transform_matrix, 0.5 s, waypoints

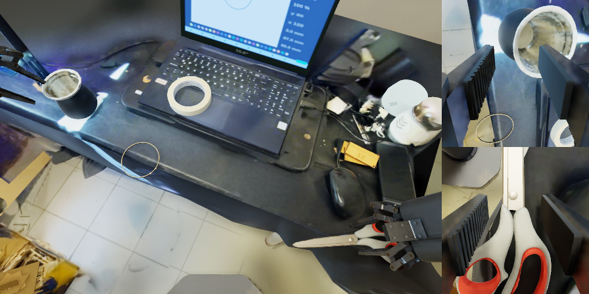R 348 -298 31, -2 25 -97, 100 9 0, 43. L 612 346 141, 28 -13 -95, 86 -41 31, 37. Camera 307 -27 546, 41 0 -91, 0 -100 0
right matrix: -0.085 0.996 -0.018 0.348 0.964 0.087 0.251 -0.298 0.252 0.004 -0.968 0.031; gripper: 0.043
left matrix: 0.426 0.859 0.283 0.612 0.905 -0.406 -0.130 0.346 0.004 0.312 -0.950 0.141; gripper: 0.037

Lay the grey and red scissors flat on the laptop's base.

right matrix: -0.076 0.997 -0.024 0.346 0.965 0.080 0.249 -0.298 0.250 -0.004 -0.968 0.014; gripper: 0.035
left matrix: 0.423 0.859 0.289 0.612 0.906 -0.403 -0.130 0.346 0.004 0.317 -0.948 0.140; gripper: 0.038
